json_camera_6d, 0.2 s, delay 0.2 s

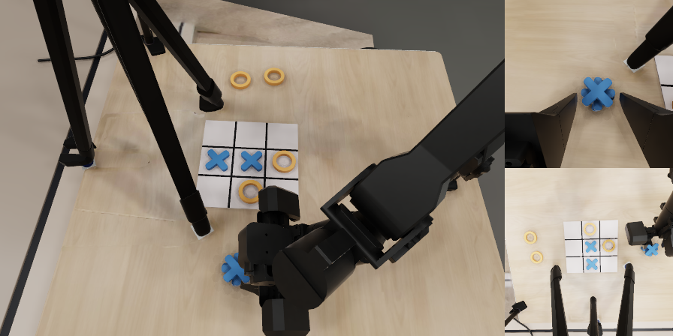R -6 143 494, -65 36 67, -2 -89 46, 52. Camera 544, 0 -46 -89
{"arm": {"position": [-0.006, 0.143, 0.494], "rotation": [-0.757, -0.288, -0.586, -0.019, -0.887, 0.461], "gripper": 0.052}}

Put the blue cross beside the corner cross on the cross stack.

{"arm": {"position": [-0.021, 0.075, 0.507], "rotation": [-0.780, -0.299, -0.550, 0.020, -0.890, 0.456], "gripper": 0.051}}
